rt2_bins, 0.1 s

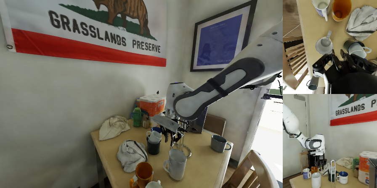R 597 98 165, 2 0 -100, 100 7 2, 31. Camera 344 507 544, 77 -60 -21, -61 -79 1

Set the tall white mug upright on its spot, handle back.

0 126 129 128 128 129 128 165
